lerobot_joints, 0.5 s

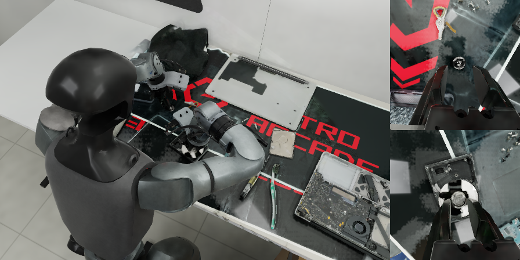R joints -77 -45 62 -10 78 72 -4, 256 -57 24, 15 25 -96, 88 -47 1, 22. L joints -80 33 -56 32 -5 51 -67, 358 84 32, 8 -28 -96, -96 -30 0, 36. Camera -205 -305 864, 50 26 -82, 47 -88 0
{"right_j1.pos": -77.3, "right_j2.pos": -45.2, "right_j3.pos": 61.9, "right_j4.pos": -9.5, "right_j5.pos": 78.3, "right_j6.pos": 72.2, "right_j7.pos": -4.0, "right_grip.pos": 27, "left_j1.pos": -79.8, "left_j2.pos": 32.8, "left_j3.pos": -56.0, "left_j4.pos": 31.9, "left_j5.pos": -4.5, "left_j6.pos": 51.1, "left_j7.pos": -67.2, "left_grip.pos": 44}

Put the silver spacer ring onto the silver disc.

{"right_j1.pos": -76.2, "right_j2.pos": -44.6, "right_j3.pos": 62.7, "right_j4.pos": -9.1, "right_j5.pos": 77.4, "right_j6.pos": 71.2, "right_j7.pos": -4.4, "right_grip.pos": 14, "left_j1.pos": -79.8, "left_j2.pos": 32.8, "left_j3.pos": -56.0, "left_j4.pos": 31.9, "left_j5.pos": -4.5, "left_j6.pos": 51.1, "left_j7.pos": -67.2, "left_grip.pos": 43}
